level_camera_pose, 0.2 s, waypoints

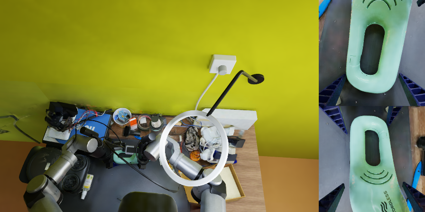R -85 1273 356, -43 90 11, 5 -10 99, 100. L -205 1315 357, 48 88 2, 15 -6 -99, 93. Camera 1340, 2 89 46, 100 -2 0
R479818339457590511505490599100 L449829339548588502515494401093

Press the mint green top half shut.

R483803338458590511505490599101 L441819339548588502515494401094
